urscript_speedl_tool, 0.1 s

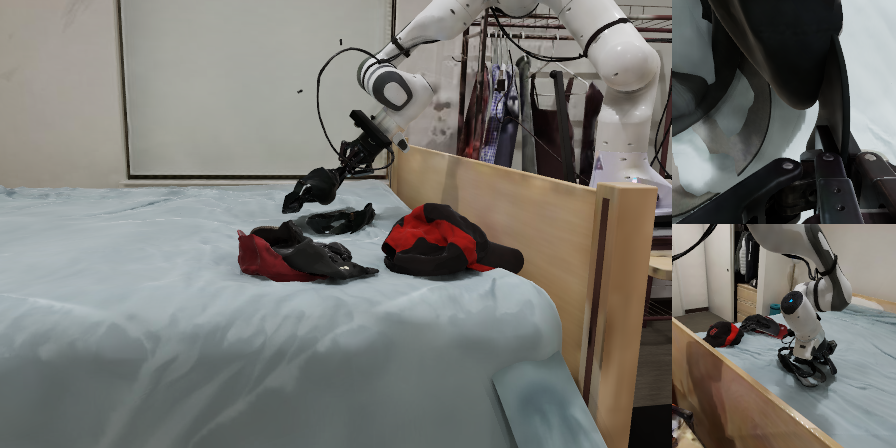R 10 192 1585, -68 73 8, -61 -62 49, 6. Camera 304, 0 20 98, 100 0 0

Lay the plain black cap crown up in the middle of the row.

speedl(in_tool([0.002, 0.008, -0.004, 0.00, 0.00, 0.00]), a=5)
rq_move(254)
